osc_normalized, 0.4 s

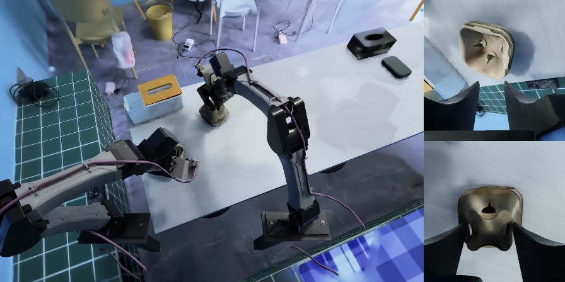R 460 -30 89, 36 39 -85, 67 -74 -5, 68. L 197 154 122, 39 -23 -89, -88 20 -43, 36. Camera -142 -7 858, 49 -2 -87, -1 -100 1

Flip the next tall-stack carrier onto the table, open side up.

[-0.144, -0.012, 0.108, 0.399, 0.161, -0.159, -0.16, 0.053, -0.072, 0.082, -0.396, 0.052, 0.040, 0.12]
